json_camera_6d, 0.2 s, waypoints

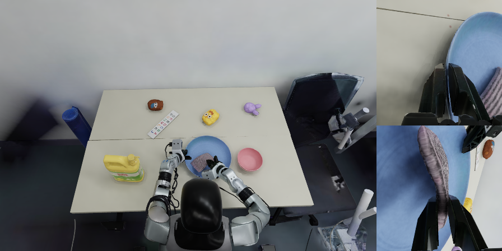R 104 189 1121, -46 -20 86, -30 -88 -37, 10. L -14 140 1184, 37 -21 90, 92 -6 -39, 4. Camera 1098, 1 -55 -84
{"right": {"position": [0.104, 0.189, 1.121], "rotation": [-0.834, 0.431, -0.344, -0.302, -0.879, -0.369], "gripper": 0.010}, "left": {"position": [-0.014, 0.140, 1.184], "rotation": [-0.139, -0.976, -0.167, 0.917, -0.063, -0.395], "gripper": 0.004}}

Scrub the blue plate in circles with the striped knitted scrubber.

{"right": {"position": [0.098, 0.176, 1.130], "rotation": [-0.832, 0.442, -0.334, -0.315, -0.873, -0.372], "gripper": 0.000}, "left": {"position": [-0.014, 0.140, 1.184], "rotation": [-0.136, -0.977, -0.163, 0.914, -0.060, -0.401], "gripper": 0.000}}
